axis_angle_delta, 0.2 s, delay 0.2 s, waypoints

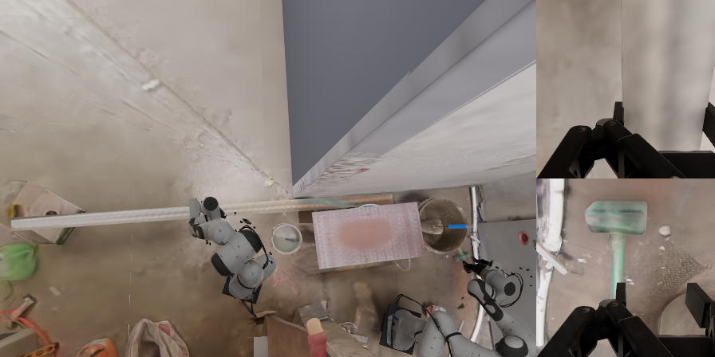R 459 -763 164, 36 8 -93, -57 81 -15, 60. L 245 802 120, -4 7 -100, 92 40 -1, 70. Camera 94 665 2283, 20 -6 -98, 31 -94 12

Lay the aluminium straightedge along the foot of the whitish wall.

right position: 0.0 0.0 0.0; rotation: 0.94 0.27 -0.19 0.5; gripper: 6.0
left position: 2.8 -6.2 -0.5; rotation: -0.68 -0.73 0.02 1.0; gripper: 3.0
